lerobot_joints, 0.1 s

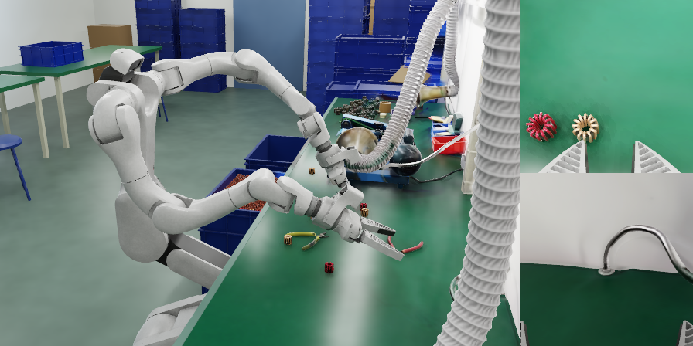R joints -67 0 0 -102 1 -54 1, 518 -219 134, 91 3 -42, 2 -100 -2, 119. L joints -20 36 134 -80 -141 21 31, 450 227 56, 50 0 -87, 0 -100 -1, 37. Base. Camera 279 -1521 805, -10 93 -34, 99 10 0
{"right_j1.pos": -66.9, "right_j2.pos": 0.0, "right_j3.pos": 0.1, "right_j4.pos": -101.9, "right_j5.pos": 0.9, "right_j6.pos": -54.2, "right_j7.pos": 1.1, "right_grip.pos": 99, "left_j1.pos": -20.3, "left_j2.pos": 36.4, "left_j3.pos": 133.6, "left_j4.pos": -80.1, "left_j5.pos": -140.7, "left_j6.pos": 21.4, "left_j7.pos": 30.5, "left_grip.pos": 31, "forward.pos": 0.0, "left.pos": 0.0, "turn_left.pos": 0.0}

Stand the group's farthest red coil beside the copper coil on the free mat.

{"right_j1.pos": -66.9, "right_j2.pos": 0.0, "right_j3.pos": 0.1, "right_j4.pos": -101.9, "right_j5.pos": 0.9, "right_j6.pos": -54.2, "right_j7.pos": 1.1, "right_grip.pos": 99, "left_j1.pos": -20.9, "left_j2.pos": 37.4, "left_j3.pos": 133.6, "left_j4.pos": -84.7, "left_j5.pos": -141.2, "left_j6.pos": 18.9, "left_j7.pos": 33.0, "left_grip.pos": 31, "forward.pos": 0.0, "left.pos": 0.0, "turn_left.pos": 0.0}
